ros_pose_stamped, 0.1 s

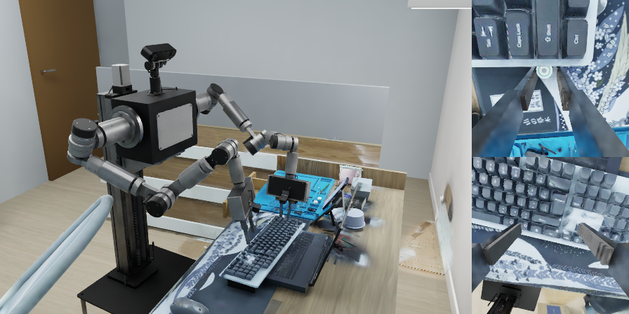R 598 -171 103, 20 6 -98, 27 -96 -1, 67. L 597 106 18, 1 -24 -97, -100 -4 0, 22. Base. Camera 1157 -1224 809, -47 81 -34, 86 50 0
right_pose: {position: {x: 0.5982, y: -0.1707, z: 0.1026}, orientation: {x: -0.985, y: -0.137, z: -0.106, w: 0.018}}
right_gripper: {position: 0.0666}
left_pose: {position: {x: 0.5972, y: 0.1060, z: 0.0178}, orientation: {x: 0.715, y: -0.688, z: 0.090, w: 0.084}}
left_gripper: {position: 0.0223}
base: {forward: 0.0000, left: 0.0000, turn_left: 0.000}

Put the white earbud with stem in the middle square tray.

right_pose: {position: {x: 0.5981, y: -0.1705, z: 0.1026}, orientation: {x: -0.985, y: -0.138, z: -0.106, w: 0.017}}
right_gripper: {position: 0.0669}
left_pose: {position: {x: 0.5965, y: 0.1147, z: 0.0206}, orientation: {x: 0.715, y: -0.689, z: 0.088, w: 0.083}}
left_gripper: {position: 0.0168}
